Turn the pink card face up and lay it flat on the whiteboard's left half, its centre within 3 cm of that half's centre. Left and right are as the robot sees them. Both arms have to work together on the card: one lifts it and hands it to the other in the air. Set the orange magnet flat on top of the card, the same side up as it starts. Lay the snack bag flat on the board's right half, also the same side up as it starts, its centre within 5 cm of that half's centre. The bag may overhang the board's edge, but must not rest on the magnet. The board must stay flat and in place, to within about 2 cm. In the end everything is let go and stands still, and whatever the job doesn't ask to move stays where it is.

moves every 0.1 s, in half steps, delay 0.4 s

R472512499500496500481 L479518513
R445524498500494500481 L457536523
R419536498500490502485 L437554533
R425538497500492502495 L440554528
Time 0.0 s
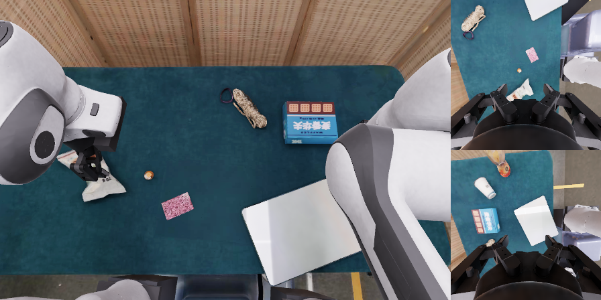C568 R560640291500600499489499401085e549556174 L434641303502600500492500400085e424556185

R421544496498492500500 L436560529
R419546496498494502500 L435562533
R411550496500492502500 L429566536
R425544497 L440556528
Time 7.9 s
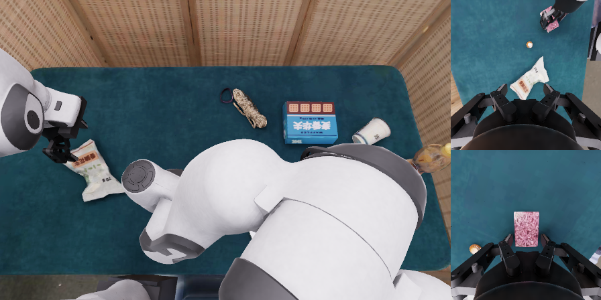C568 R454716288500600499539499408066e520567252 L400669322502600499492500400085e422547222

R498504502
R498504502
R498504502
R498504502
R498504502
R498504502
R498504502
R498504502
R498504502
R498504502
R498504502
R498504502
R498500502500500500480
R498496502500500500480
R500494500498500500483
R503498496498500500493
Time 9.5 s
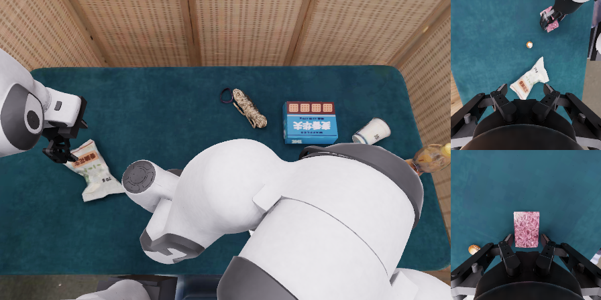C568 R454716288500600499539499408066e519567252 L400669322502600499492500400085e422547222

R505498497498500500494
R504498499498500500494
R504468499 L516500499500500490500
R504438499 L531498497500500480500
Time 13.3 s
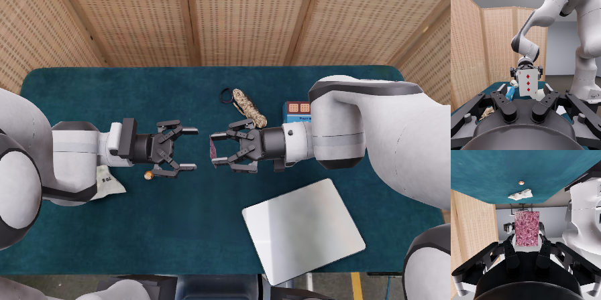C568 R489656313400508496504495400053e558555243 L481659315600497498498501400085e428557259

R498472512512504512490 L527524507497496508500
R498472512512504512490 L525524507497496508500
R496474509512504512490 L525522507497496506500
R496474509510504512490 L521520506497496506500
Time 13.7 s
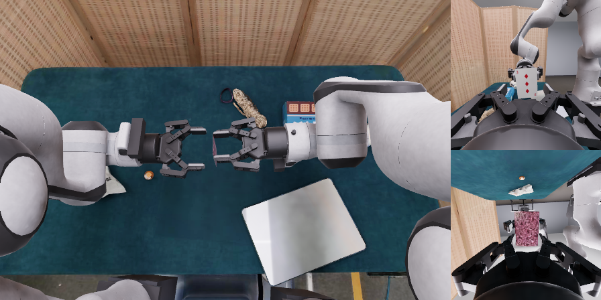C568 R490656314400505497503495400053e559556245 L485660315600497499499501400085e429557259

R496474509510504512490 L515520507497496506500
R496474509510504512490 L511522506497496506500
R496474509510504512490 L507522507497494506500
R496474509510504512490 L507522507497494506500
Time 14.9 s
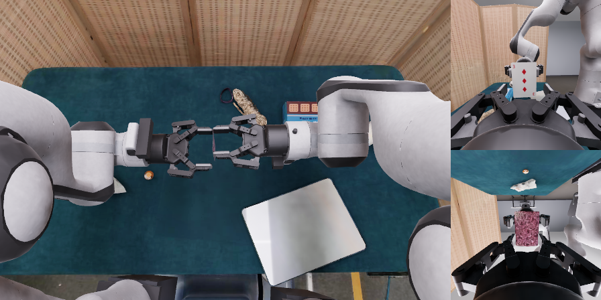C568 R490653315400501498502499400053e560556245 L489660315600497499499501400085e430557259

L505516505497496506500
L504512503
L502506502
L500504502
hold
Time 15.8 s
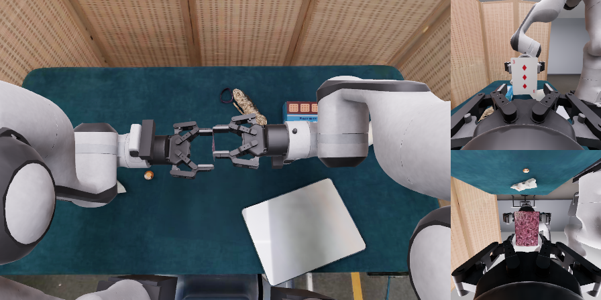C568 R489652316400500498502499400053e560556245 L490663315600500501501500400085e431557259

L500500502500500500460
L500500502500500500460
L500500502500500500460
L500500502500500500460
L500500502500502500460
L500500500500502500460
L500500500500502500460
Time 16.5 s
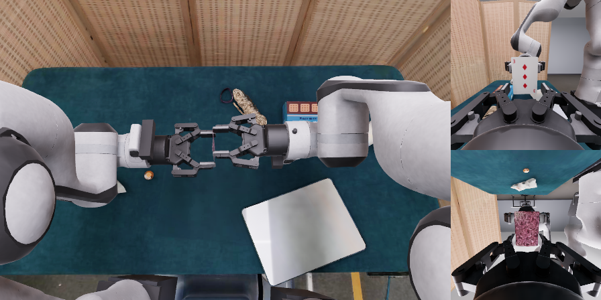C568 R489652316400500498502499400053e560556245 L490663315600500501501500400063e431557259

L500500500500502500460
L500500500500502500460
hold
hold
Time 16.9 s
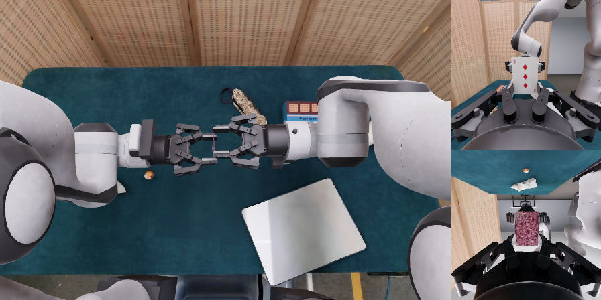C568 R489652316400500498502499400053e560556245 L490663316600500501501500400053e431557259

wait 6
R498502498500500500522
R498502498500500500522
R498502498500500500521
R500502498500500500512
hold
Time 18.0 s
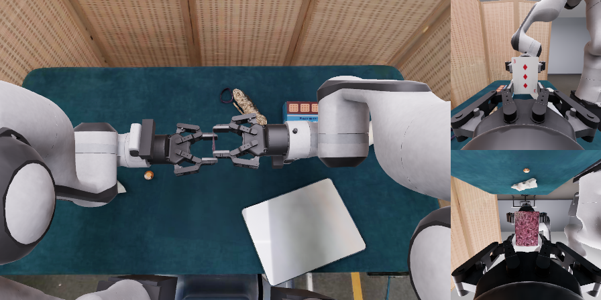C568 R489652316400500499501500400053e560556245 L490663316600500501501500400053e431557259

hold
hold
hold
hold
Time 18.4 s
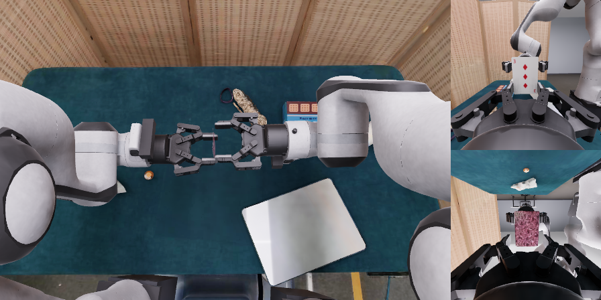C568 R489652315400500498502500400075e560556245 L490663315600501500500500400053e431557260

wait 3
R530502501
R560502503
R589500502
R578500498
R579494504501498494500 L490504490497498506490
R578490508500496490500 L482510478496498511490
R570486508500494488500 L476512473495498515490
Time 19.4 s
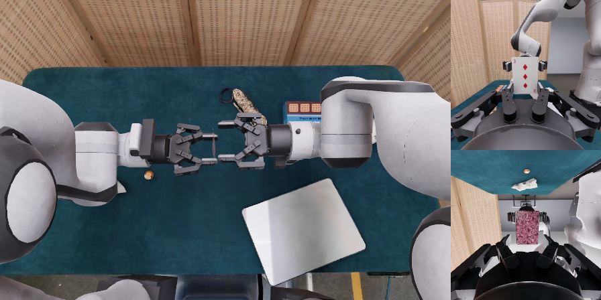C568 R494652316400500500500499400075e561556245 L490663315600500500500500400053e431557260

R568480516499494473500 L495518459493496529490
R567476522497494461500 L516520446491494541490
R566470530495494450500 L541518430489494551490
R567468536494496442500 L558514417490496553490
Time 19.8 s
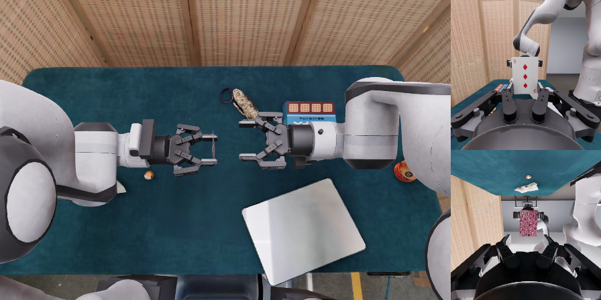C568 R506652317400502502498501400075e563555242 L489664314600503500500498400053e431556258

R550476529494498454500 L546502435495494538490
R549478531496500453500 L545504433493492537490
R555482532495500450500 L540514434492490543490
R564484540494500444500 L546524427489490551490
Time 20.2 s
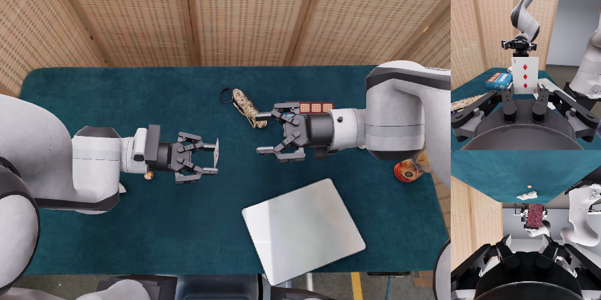C568 R515648320402519500501502400075e561552236 L492671308597524499501492400053e431553249

R569476545495502440500 L553526418490492553490
R572470550497502438500 L554524416490492553490
R570468551497502438500 L549526417490490553490
R550478539496502455500 L527516442495492538490
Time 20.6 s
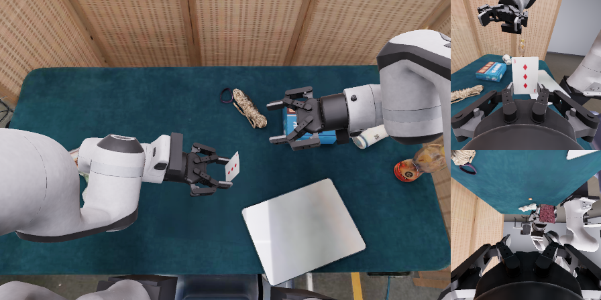C568 R522643324408539499502501400075e557550229 L500673300590544498504487401053e431549235

R547480541496504455500 L526518446495492540490
R553482544497504451500 L524524447494490544490
R564480550498504445500 L533530439491492549490
R567470555498504443500 L547530433490494553490
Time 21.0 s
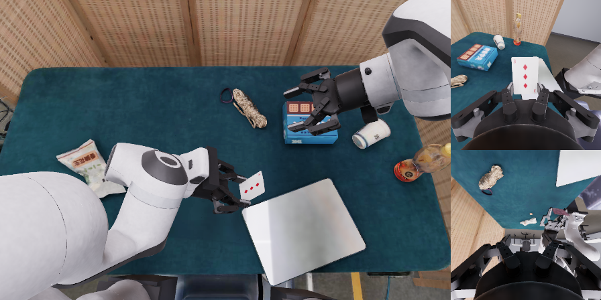C568 R532638329421562499503501400075e554549224 L511677288576565495509482402053e432548226

R569464559498504441500 L549532440492494554490
R571462559500506441500 L548536448492492555490
R570462561500506441500 L542544457492492554490
R570462561500506441500 L539548462492492554490
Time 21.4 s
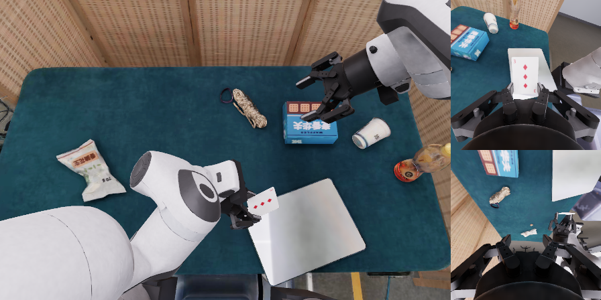C568 R540635333438578498503500400075e552548223 L517681279560579492515479404053e435548223

R570464563502506442500 L533566473492490554490
R567464567502506443500 L528582483491490551490
R548476559503504460500 L519568493494492533490
R544480559502504464500 L514572501491494525490
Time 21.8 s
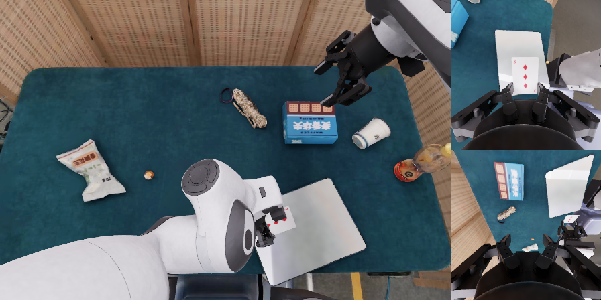C568 R550629337462592498503499400075e552548223 L523686269535593487522478405053e441549225

R545484557502506466500 L507568505493496519490
R547482555502506466500 L505564507495496517490
R534486549503506474500 L505546507496498511490
R519490540501504484500 L505538507499498506490
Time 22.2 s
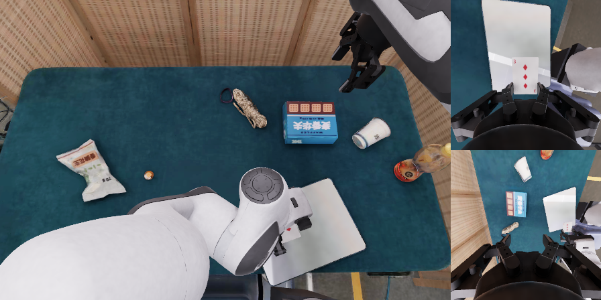C568 R558624342484599498503499400075e552549224 L526696266515598484530481407052e449551234

R510496532502504490500 L507532505
R507498528501504494500 L505528505
R508498526501506494500 L507526507
R508498526501506494500 L507524507
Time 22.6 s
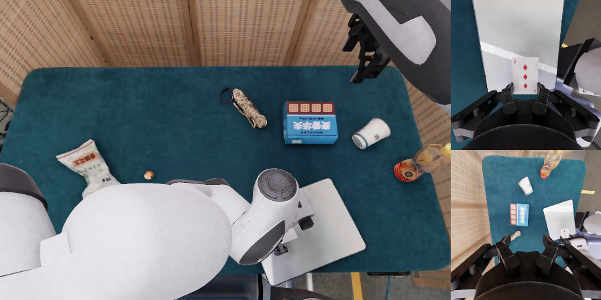C568 R563622345497600499503499400075e552549226 L526704266508598481533480408052e455555242

R506498525501506494500 L507522507
R506498523501504494500 L509522508
R506498523501504494500 L509520508
R506498523501504494500 L509516508
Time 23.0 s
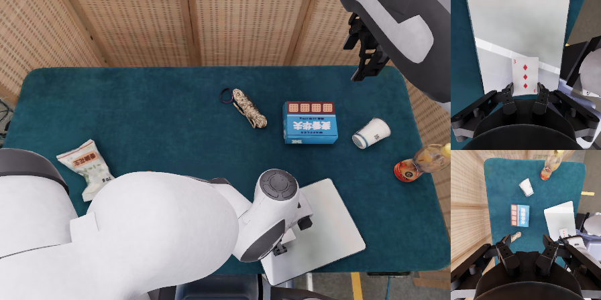C568 R563622346497600499503499400075e553549227 L526708266507598480533479408052e458557245

R506498523501504494500 L509510508
R506498523501504494500 L507506507
R506498523501504494500 L506502509505500497490
R504500521 L506500509505500497490
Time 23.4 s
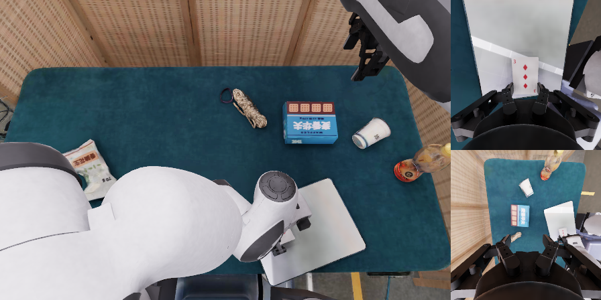C568 R563622346497600499502499400075e553549227 L526711266507598480533479408052e459558247

R501500516 L506500509505500497490
R502502511 L506500509505500497490
R501500506 L505500507505500497490
L505500507505500497490
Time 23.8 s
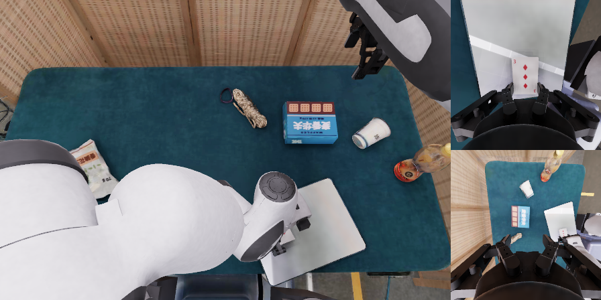C568 R564622348499600499501499400075e553549228 L526712266507598480533479408052e460559248

L503500507
L503500505
L503500505
L503502505
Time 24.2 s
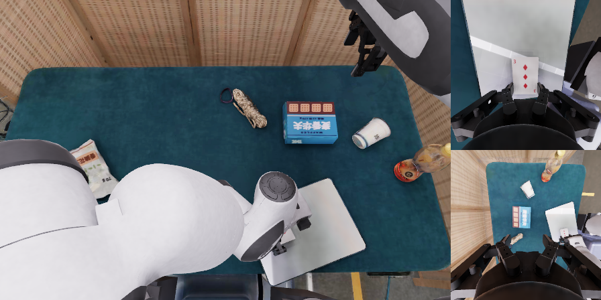C568 R564622349500600499501499400075e554550230 L526712266507598480533479408052e460559248

L503502505
L503500505
L503500505
L503500505
L503500505
L503500505
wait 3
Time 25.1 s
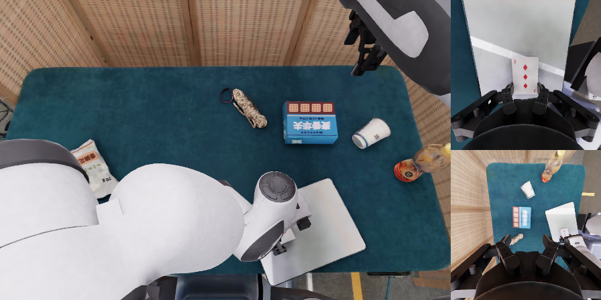C568 R564622349500600499501499400075e554550230 L526712266507598481533479408052e460559248

hold
hold
hold
L496500499502500500522
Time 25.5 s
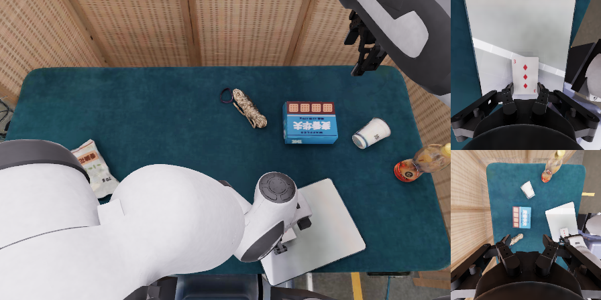C568 R564622349500600499501499400075e554550230 L527712267508598482533480408052e460559248

L496500499502500500522
L496500499500500500522
L496500497500500500515
L496500499500500500507
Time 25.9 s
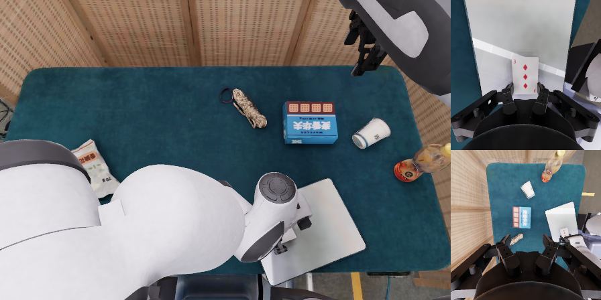C568 R564622349500600499501499400075e554550230 L527712267508598482533480408052e461559248

hold
hold
hold
hold
